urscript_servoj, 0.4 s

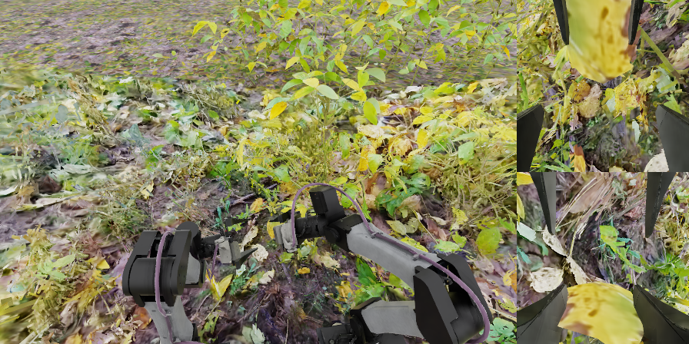R joints 18 68 38 -12 -48 -80, 274 -34 285, 26 86 -44, 74 12 67, 51. L joints -8 98 20 79 75 40, 285 33 261, 13 -99 1, -75 -10 -66, 86. Camera -197 80 987, 71 -10 -69, -14 -99 0
servoj([0.3135, 1.1800, 0.6708, -0.2007, -0.8308, -1.3998]) # right
rq_move(107) # right
servoj([-0.1363, 1.7104, 0.3524, 1.3761, 1.3058, 0.7006]) # left
rq_move(3) # left

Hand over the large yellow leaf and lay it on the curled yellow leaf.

rq_move(127) # right
servoj([-0.2696, 1.7481, 0.4056, 1.3392, 1.1525, 0.7315]) # left
rq_move(0) # left
